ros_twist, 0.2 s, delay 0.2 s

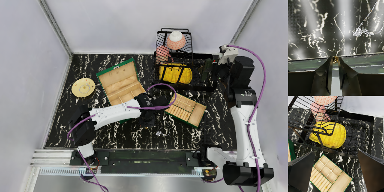R 337 -282 346, 93 20 -31, 20 -98 -3, 84. L 145 1 105, 20 -4 -98, -11 -99 1, 11. Camera -164 4 951, 50 2 -86, 1 -100 -1

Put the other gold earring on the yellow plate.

right_twist: {linear: {x: 0.000, y: 0.000, z: 0.000}, angular: {x: 0.00, y: 0.00, z: 0.00}}
right_gripper: {position: 0.084}
left_twist: {linear: {x: 0.038, y: 0.107, z: 0.044}, angular: {x: -0.02, y: -0.06, z: 0.07}}
left_gripper: {position: 0.000}
